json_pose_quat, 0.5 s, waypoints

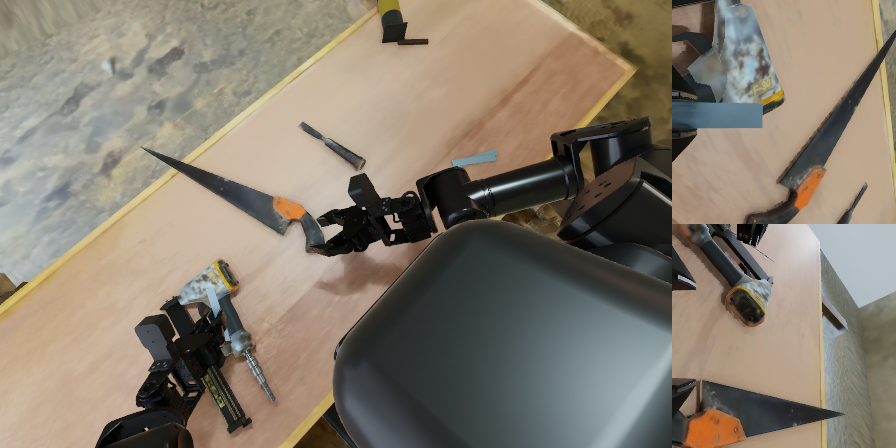R 335 -72 149, 60 65 -47, 54 -76 -37, 66. L 366 211 106, 41 -56 -72, -58 -77 27, 19. Camera 166 39 904, 20 -20 -96, -70 -71 0
{"right": {"position": [0.335, -0.072, 0.149], "rotation": [0.302, -0.841, -0.170, -0.417], "gripper": 0.066}, "left": {"position": [0.366, 0.211, 0.106], "rotation": [0.231, 0.893, -0.251, 0.294], "gripper": 0.019}}

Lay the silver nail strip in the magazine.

{"right": {"position": [0.355, -0.078, 0.121], "rotation": [0.128, -0.946, 0.011, -0.297]}, "left": {"position": [0.405, 0.285, 0.082], "rotation": [0.048, 0.983, -0.100, 0.148], "gripper": 0.004}}
